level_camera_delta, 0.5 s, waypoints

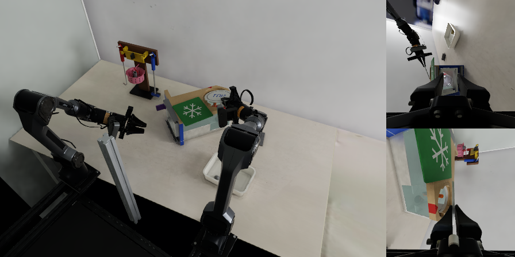R 131 780 842, -44 33 83, -13 -94 30, 4. L -204 834 736, 92 39 -1, -38 91 -14, 29. Camera 993, 0 75 66, 100 0 0

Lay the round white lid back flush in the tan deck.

R498517526507501504496 L500500500500500500501
